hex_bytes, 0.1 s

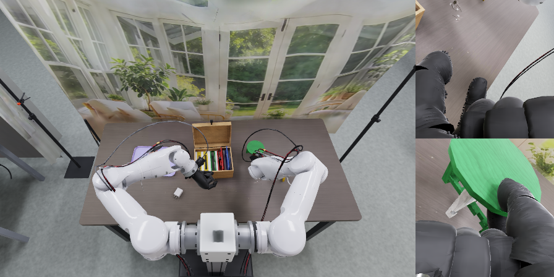R 281 1238 748, 30 0 96, 0 -100 0, 2, tips 20 -135 188, 18 -152 184, -2 -123 118, 10 -123 107, 24 -120 99. L 7 1119 527, 59 62 52, 43 30 -85, 31, tips -24 119 198, -21 160 195, -28 122 116, -12 121 111, 6 120 103. Camera 1365, -2 82 57, 100 2 0

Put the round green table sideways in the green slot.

8BA8C97598AA8F38B3FFF80080080080080080080080080080080080080080080089477072B7E7802706A67800800800800800800800800800800800800800800800
